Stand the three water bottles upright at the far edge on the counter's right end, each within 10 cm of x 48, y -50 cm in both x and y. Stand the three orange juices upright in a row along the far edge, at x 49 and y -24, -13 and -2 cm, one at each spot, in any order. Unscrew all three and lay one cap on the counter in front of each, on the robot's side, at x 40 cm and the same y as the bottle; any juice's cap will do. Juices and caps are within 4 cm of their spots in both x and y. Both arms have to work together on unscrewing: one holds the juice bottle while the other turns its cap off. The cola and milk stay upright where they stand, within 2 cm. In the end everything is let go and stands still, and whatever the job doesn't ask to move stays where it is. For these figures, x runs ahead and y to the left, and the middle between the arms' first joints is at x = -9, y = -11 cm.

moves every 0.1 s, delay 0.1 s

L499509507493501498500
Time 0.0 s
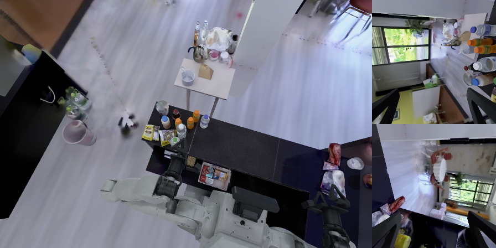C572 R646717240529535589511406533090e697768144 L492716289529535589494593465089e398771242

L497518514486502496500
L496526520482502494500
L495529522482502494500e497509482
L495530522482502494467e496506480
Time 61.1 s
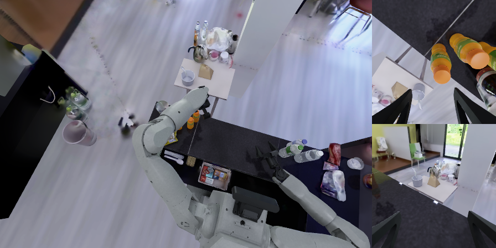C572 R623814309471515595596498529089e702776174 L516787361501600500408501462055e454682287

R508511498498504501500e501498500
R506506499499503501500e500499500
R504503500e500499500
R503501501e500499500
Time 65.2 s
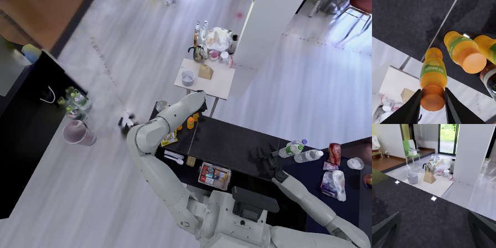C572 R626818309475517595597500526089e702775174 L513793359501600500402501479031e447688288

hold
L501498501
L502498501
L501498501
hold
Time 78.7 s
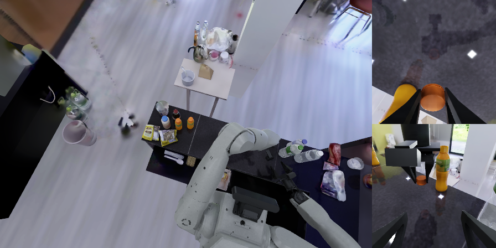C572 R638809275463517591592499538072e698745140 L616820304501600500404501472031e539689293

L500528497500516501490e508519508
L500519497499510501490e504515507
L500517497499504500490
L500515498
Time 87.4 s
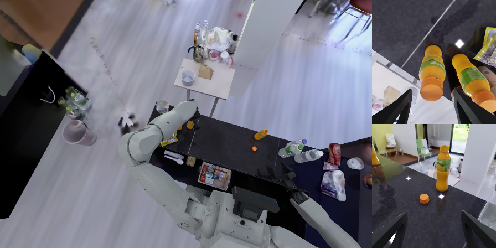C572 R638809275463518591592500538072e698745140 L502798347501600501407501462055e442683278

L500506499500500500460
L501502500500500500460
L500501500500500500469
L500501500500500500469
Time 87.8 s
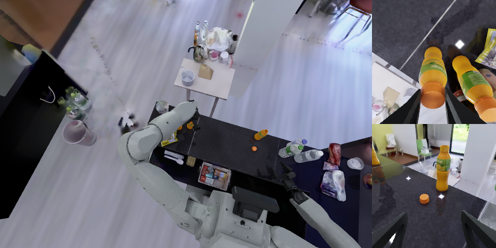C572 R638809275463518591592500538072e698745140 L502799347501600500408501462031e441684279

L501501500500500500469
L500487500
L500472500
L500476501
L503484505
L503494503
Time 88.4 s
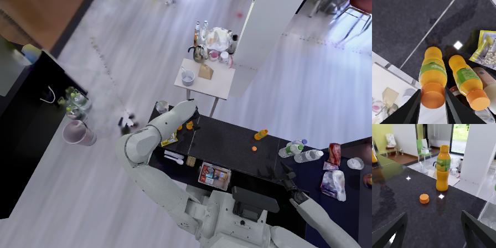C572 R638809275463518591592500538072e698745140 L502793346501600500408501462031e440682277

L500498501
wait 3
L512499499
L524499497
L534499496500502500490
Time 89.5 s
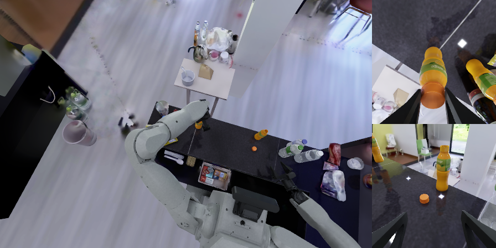C572 R638809275463518591592500538072e698745140 L521792344502600501405502469031e451680283

L532504494499510501490
L535501495500510501490
L535500495500510500490
R493502508 L536501496500510500490e519505514
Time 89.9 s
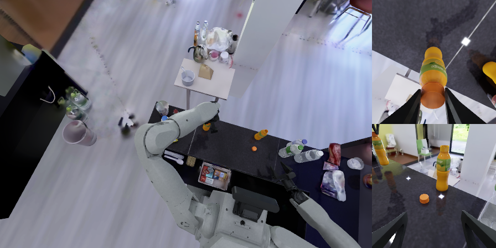C572 R638809275463518591592500538072e699746142 L534792342501600500402501482031e459680288

R486503516500502500500 L535502495500510500490e519507515
R478505523 L535502495500509500490
R473503526501501500500 L533504495499509501490
R473503527 L535502496500510501490
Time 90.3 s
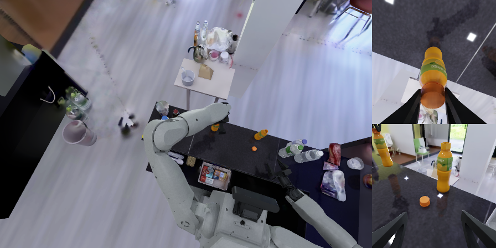C572 R632812282466519592594500534072e701753149 L548792340501600500400501495031e468681292

R473503527501501501500 L536501495500510500490
R474503528 L535501495500510500490
R476504528501501500500 L535501496500509500490
R476504528501502499500 L536501496500509501490
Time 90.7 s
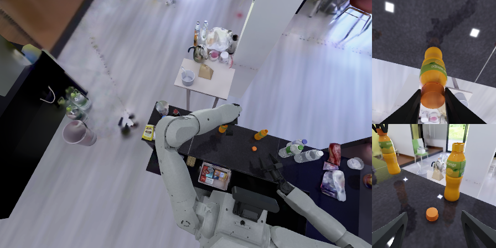C572 R622813292468518593595501533072e702765162 L562793338501600500400501508031e479682296

R475504527 L536501495500510500490
R473503527501501500500 L536501495500510500490
R475503528 L535502495500510500490e535498502
R475503528501502500500 L535502496500510501490e537497500
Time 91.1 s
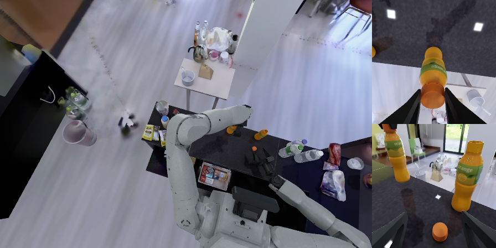C572 R613816302470518594595501530072e701777175 L576793336501600499402501521031e491682298

R476503528 L536500495501510501490
R475502527501501500500 L536500495501510500490
R478502525501502500500 L530502496500509500490
R485501517 L517503498500505500490e522498497
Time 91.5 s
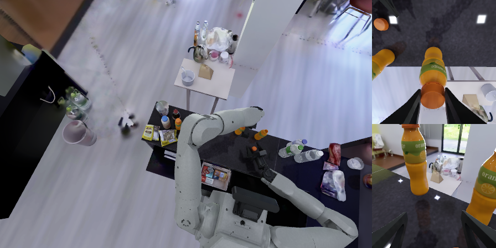C572 R604818312474518595596501527072e698786187 L590792334501600500406500534031e503682298

R488500513 L514505499500503500490e521497495
R493501511501501500500 L513505499500503501490
R495501512 L515503499
R495499507 L510507498
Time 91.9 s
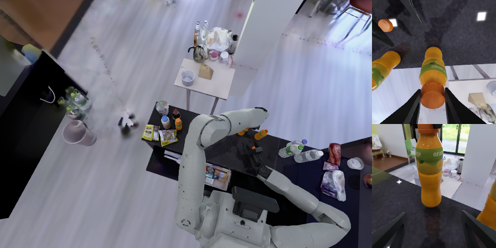C572 R600819316474518595597501526072e695790193 L596794333500600500407500538031e510683298

R498498503 L503509499e513498496
R502498502 L501508500e513495494
R503498502 L500508501
R503498502 L503503500
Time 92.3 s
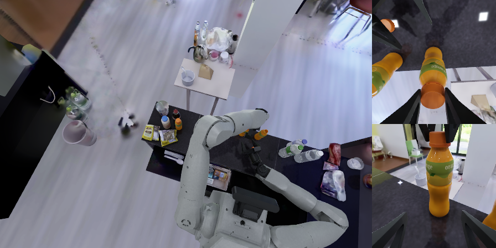C572 R599818317474517595596502526072e694791195 L596799333500600500408500538031e514683297

R503499501 L501505501
R502500501 L500506501e509497496
L500504501e508496495
L500503499
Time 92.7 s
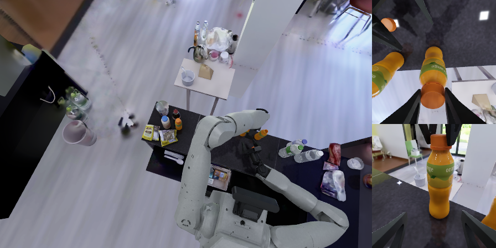C572 R600818317474517595597501526072e695791195 L597799334501600500407501538031e515682296

L499502499
L498502499
L498502499
L499502499
L499502499
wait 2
R499502509
R498505519
R496507528
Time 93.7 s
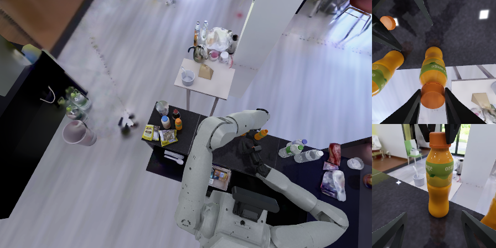C572 R601819320475517595597500525072e694792197 L597799334501600500408501538031e517682295

R493507531
R493507530 Le506495495
R494507528 Le507495494
R496503516
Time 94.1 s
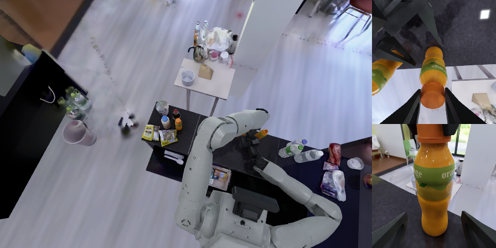C572 R599822332475517595597500525072e690795205 L597799334502600500408501538031e517681295

R496502512
R497503512
R498502509499500500460
R498500504500500500460
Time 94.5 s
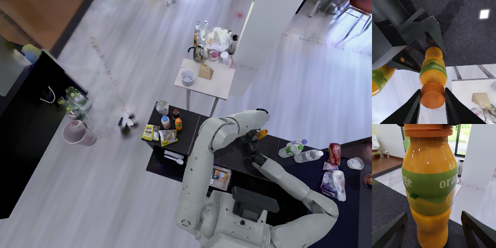C572 R599824337475517595597500525058e688797208 L597799334501600500408501538031e518681294

R498499500500500501460
R500499500500501501460
R499499500500500501460
R500499500500500501460
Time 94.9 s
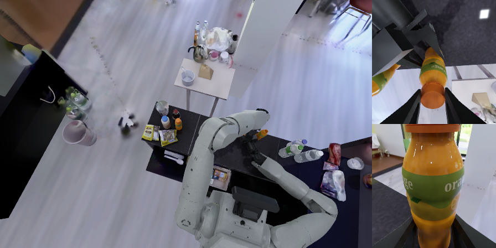C572 R598824336475518595597500526043e688797209 L598799334501600501408501538031e518680294

L499500500500477500490
L499499500500454500490
L500499500500441501490
L500499500500437501490
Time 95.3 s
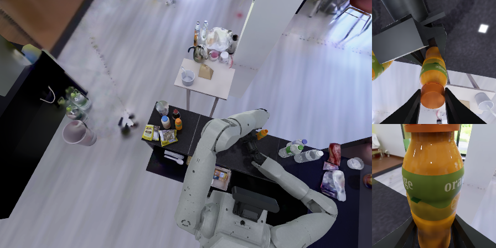C572 R598824336475518595597500526043e688797209 L598799334502600500400502496031e520679292

L499498500500434501490e495502503
L498498500500433501490e489505508
L497498499499431501490e487507510
L497498500499427500490
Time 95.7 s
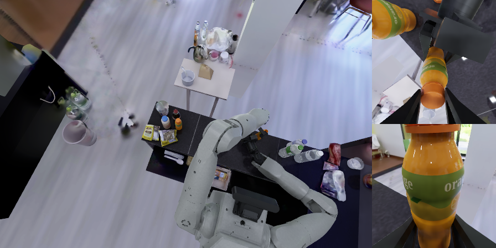C572 R598824336475518595597501526043e688797209 L599799334502600502429503429031e520679292

L496498500499425501490
L495498499498424501490e490506507
L494495498498447502490
L493493498498467502490
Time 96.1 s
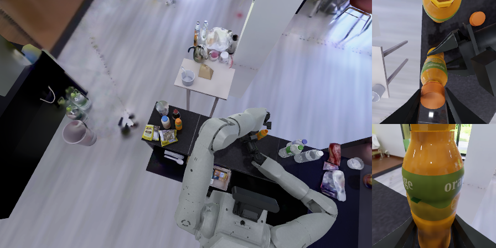C572 R598824336475518595597501525043e688797209 L599797335503600503494503400031e519679293

L494491498498485502490e512486485
L497489499498496501490e519480478
R502499501 L499487500
R504499502 L502486501
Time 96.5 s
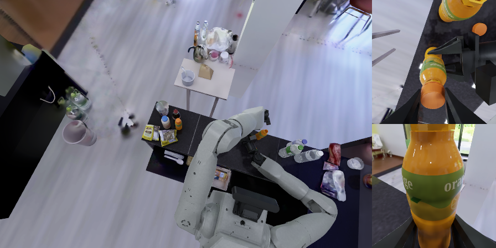C572 R596824336473518595596501527043e688797209 L597796334501600501507501400031e522676289

R504499502 L501485501e508487485
R502499502 L500488502e509488485
L501492502
L503493500
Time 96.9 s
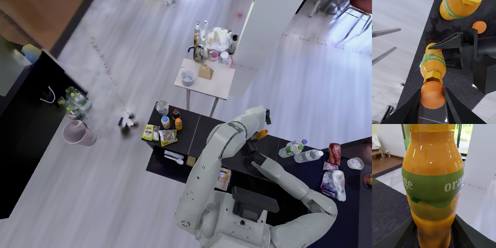C572 R598824337475518595597501525043e688797209 L596794334500600500508500400031e524673286

R497500498 L503494501
R496501498 L503494503
R497500498 L503495502
R497500499 L502497501
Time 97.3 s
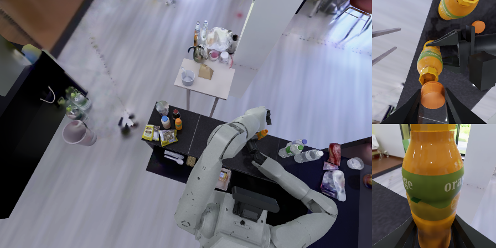C572 R599824337475518595597501525043e688797209 L597794333500600500508500400031e525673285

R498500499 L500498501
hold
hold
R499500500500500499530
R500500500500500500530
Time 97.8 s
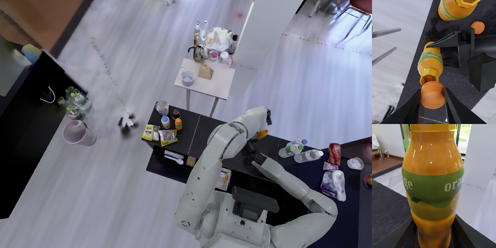C572 R598824337475518595597501525045e688797209 L597793333501600500508500400031e525673285

R500500500500500500527
R501502500500501500508
R500503500
R501502500
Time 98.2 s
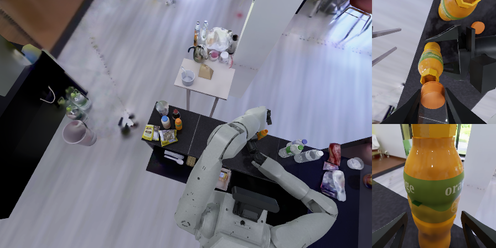C572 R598823337475517595597500525072e688797209 L597793333501600500508500400031e525673285

hold
R502498490
R505495479
R508493470 L498500493500508500490
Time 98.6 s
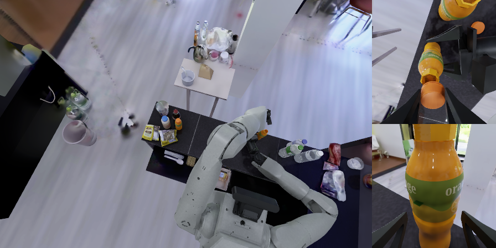C572 R598821334475516595597501526072e689796207 L597793334501600500508500400031e524672285

R513494467 L496500486500516500490
R513494466 L494500478500520500490
R511493466 L494500476500519500490
R511494466 L493499475499519500490
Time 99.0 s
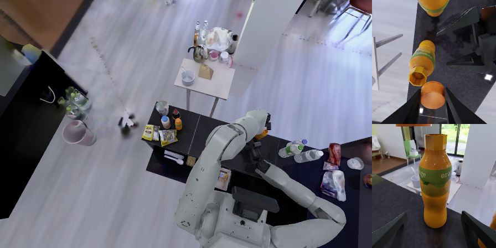C572 R602818321475517595597500525072e694791197 L595793327500600501483501401031e522670283

R511494466 L493499476499519499490e480496503
R510494466499499500500 L492503476500519499490e478500507
R511493466499498500500 L492507476499519499490
R511493467500497499500 L491514481499519500490
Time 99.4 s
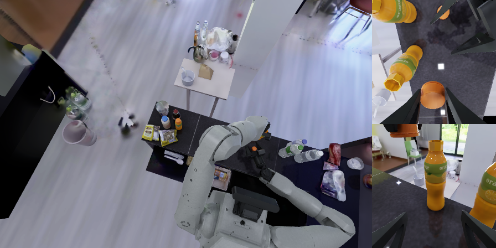C572 R605815308473517595596501527072e698784185 L592794318501600502457502410031e517668283

R511493466500497499500 L494518481499519500490e496506508
R511494466499496500500 L496522486499519500490e498511512
R511493466499496500500 L498525490498519500490
R512493468500497499500 L497530494498519501490
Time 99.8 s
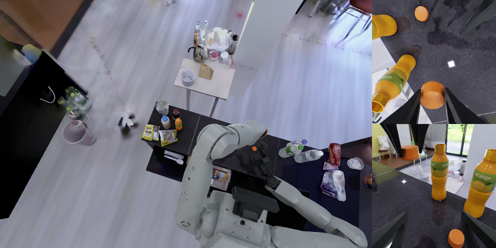C572 R608811296468517593595501533072e701775172 L591800313502600502433503426031e516670285

R511493468500497499500 L498530496499519501490
R509495473499496500500 L500529496499520501490
R508496477499496499500 L500529496499520501490e509518514
R506498488 L500530496499519501490e508519515
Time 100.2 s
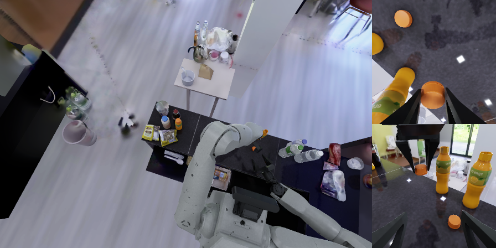C572 R611809285462517591592500538072e702766162 L590810313500600502415501447031e519675289

R503501495 L500530496498519500490
L500529497498519500490
L499529498499519500490
L500530497499518501490
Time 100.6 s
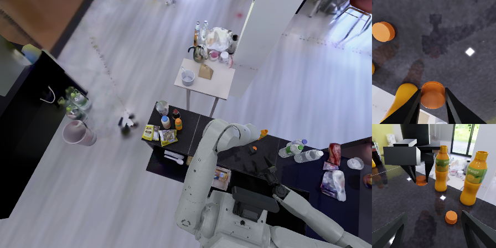C572 R612809284463517591593499538072e702764159 L590820313502600501404502472031e523682294

L500529495499516501490
L501520496499510501490
L500517496499504500490
L500515498
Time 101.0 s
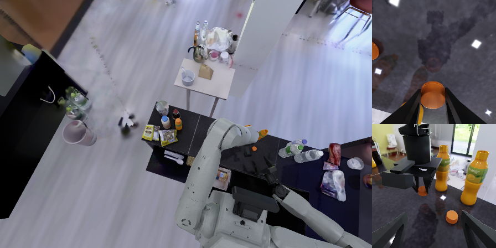C572 R612809284463517591592499538072e702764159 L591828312501600501401501487031e527686296

L499516499
L499515497
L500512497
L500510498
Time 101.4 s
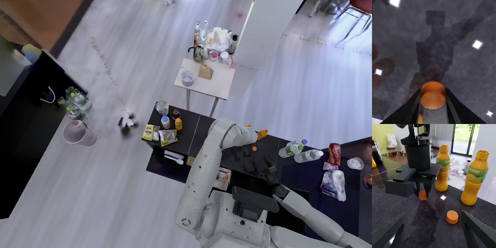C572 R612809284463517591592499538072e702764159 L590832312501600500401501487031e528689297

L500510499
L499511499
L499511498
L500508498499500501525
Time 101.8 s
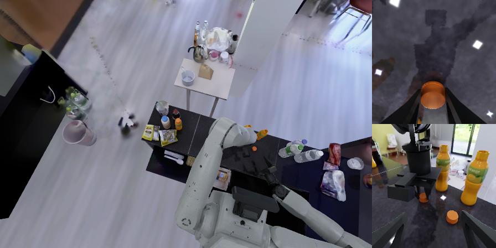C572 R612809284463517591592499538072e702764159 L590835312501600500401502487031e529691298

L500505499499500501525
L500503499500500500523
L500502498500500500506
L499502497
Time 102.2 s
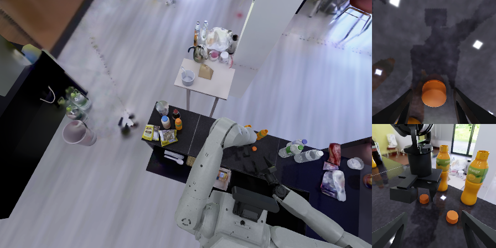C572 R612809284463517591592499538072e702764159 L591835313502600501401502487055e529691298

L499502498
L499502498
L499502499
L499501499
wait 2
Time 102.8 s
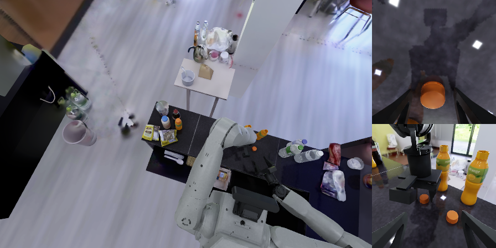C572 R612809284462517591592499538072e702764159 L591836312501600501401501487055e529691298

hold
L501488500
L500476500
L498466502
L498458505
L491460508
